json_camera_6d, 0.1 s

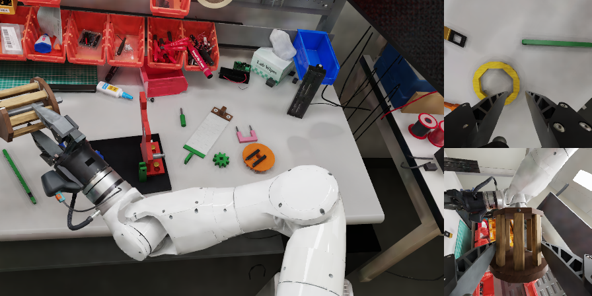R -345 -56 710, -70 -71 -5, 49 -43 -76, 70. L -616 16 860, -18 58 79, 66 67 -33, 30. Camera 858, 18 -58 -79
{"right": {"position": [-0.345, -0.056, 0.710], "rotation": [-0.515, 0.557, -0.652, 0.493, -0.430, -0.756], "gripper": 0.070}, "left": {"position": [-0.616, 0.016, 0.860], "rotation": [0.725, -0.467, 0.507, 0.665, 0.668, -0.335], "gripper": 0.030}}

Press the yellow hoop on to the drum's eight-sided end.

{"right": {"position": [-0.346, -0.056, 0.710], "rotation": [-0.515, 0.556, -0.652, 0.492, -0.431, -0.756], "gripper": 0.029}, "left": {"position": [-0.617, 0.016, 0.861], "rotation": [0.724, -0.469, 0.506, 0.666, 0.666, -0.335], "gripper": 0.030}}
